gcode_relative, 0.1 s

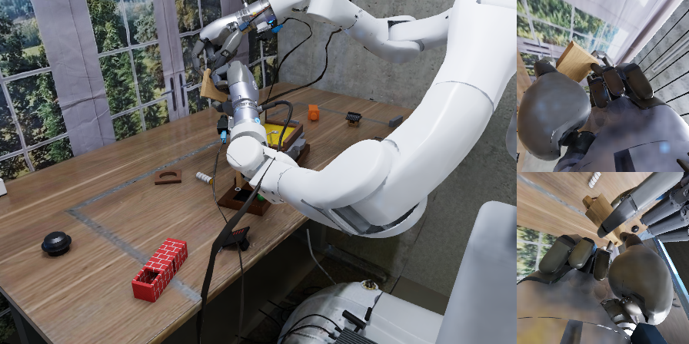R 590 165 300, -9 44 -89, -99 4 12, 12, tips -64 -149 226, -63 -170 226, -38 -144 129, -10 -143 128, 2 -156 117. L 579 152 270, 99 -4 -11, 8 -43 90, 71, tips -75 123 224, -74 208 224, -30 148 125, -9 148 127, 6 160 114. Camera -58 863 550, 51 -71 -48, -81 -58 0

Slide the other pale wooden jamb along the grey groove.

T1 G91 G1 X0.0 Y0.0 Z0.0 A0.0 B0.0 C0.0 S0.0
T2 G91 G1 X-2.1 Y-0.1 Z0.3 A0.0 B0.0 C0.0 S74.2
